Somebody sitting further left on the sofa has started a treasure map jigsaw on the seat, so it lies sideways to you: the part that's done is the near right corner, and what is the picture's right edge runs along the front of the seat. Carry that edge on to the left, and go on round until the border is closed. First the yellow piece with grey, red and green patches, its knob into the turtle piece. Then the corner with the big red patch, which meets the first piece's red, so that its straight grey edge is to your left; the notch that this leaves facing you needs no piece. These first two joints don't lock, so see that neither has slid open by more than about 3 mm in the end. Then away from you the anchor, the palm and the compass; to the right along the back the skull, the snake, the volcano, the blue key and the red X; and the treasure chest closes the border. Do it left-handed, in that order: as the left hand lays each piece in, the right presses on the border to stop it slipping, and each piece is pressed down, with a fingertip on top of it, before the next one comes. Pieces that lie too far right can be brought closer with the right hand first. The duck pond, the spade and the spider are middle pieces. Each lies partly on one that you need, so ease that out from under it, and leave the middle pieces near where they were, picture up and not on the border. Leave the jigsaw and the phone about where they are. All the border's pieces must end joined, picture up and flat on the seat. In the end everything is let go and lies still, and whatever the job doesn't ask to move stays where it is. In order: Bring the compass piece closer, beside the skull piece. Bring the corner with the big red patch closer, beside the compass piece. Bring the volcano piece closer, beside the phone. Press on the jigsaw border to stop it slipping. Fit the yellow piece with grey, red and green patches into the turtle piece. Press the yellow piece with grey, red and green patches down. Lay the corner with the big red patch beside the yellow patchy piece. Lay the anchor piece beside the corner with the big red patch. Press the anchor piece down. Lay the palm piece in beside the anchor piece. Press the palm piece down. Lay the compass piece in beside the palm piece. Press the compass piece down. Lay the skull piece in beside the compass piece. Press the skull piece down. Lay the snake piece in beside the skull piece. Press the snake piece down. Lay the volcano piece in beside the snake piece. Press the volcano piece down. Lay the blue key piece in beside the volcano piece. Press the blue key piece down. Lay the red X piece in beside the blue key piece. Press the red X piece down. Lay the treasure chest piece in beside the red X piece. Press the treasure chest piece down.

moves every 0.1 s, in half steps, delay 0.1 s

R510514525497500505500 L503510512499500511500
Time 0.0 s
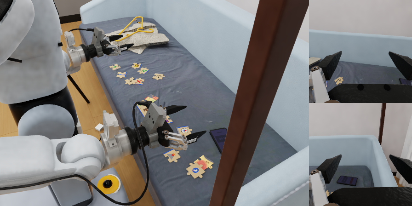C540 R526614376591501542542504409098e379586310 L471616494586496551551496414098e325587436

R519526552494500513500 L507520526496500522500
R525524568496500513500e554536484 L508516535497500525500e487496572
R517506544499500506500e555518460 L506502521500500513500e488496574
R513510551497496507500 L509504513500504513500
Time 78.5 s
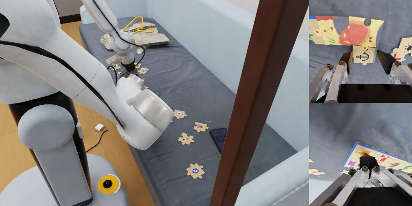C540 R494703462529588537421500562000e491597354 L474702523523597512454500589052e410554530

hold
hold
hold
hold
L500502500
L500504500
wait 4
L500500500500498500514
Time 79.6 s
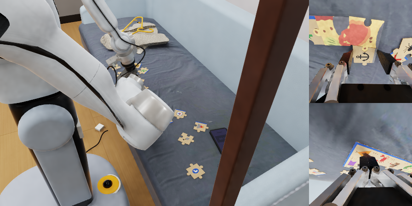C540 R494703462529588537421500562000e491597354 L474702523523597512454500589052e411555530

L500500500500498500511
L500500500500500500508
hold
hold
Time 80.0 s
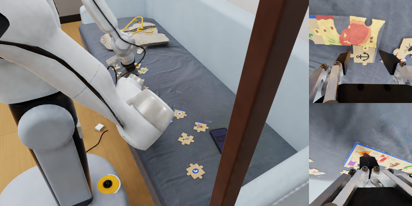C540 R494703462529588537421500562000e491597354 L474702523523597512454500589062e411554530

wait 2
L500494500
L500488500
L506488505502500501460
L512494508502500501460
L513496506500500500467
L513500506498500499486
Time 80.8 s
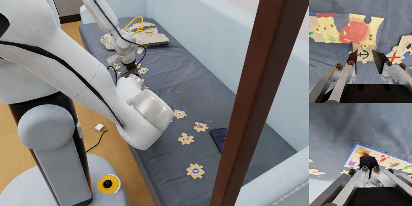C540 R494703462529588537421500562000e491597354 L475701524522597513454499589027e411554530

L513504506500500500495
L507504503
L503504499
L500504500
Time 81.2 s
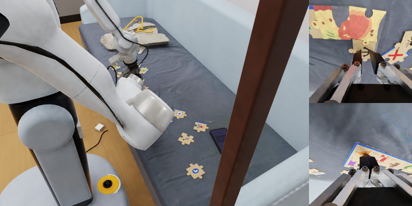C540 R494703462529588537421500562000e491597354 L477701525523597513454499589018e412554529

L500506500
hold
hold
hold
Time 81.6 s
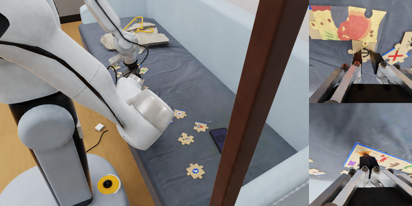C540 R494703462529588537421500562000e491597354 L477702525522597513454499589018e412554529

hold
L501496498
L501490498
L486472515497498501500
L472458535496496503500
L462466555496494503540
L457480557496494505540
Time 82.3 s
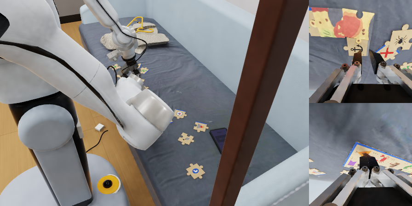C540 R494703462529588537421500562000e491597354 L474697529521597511453500588023e408551531

L451488559497494507537
L453490564497492507518
L455494565497492505508
L452496566497494505500e467496504
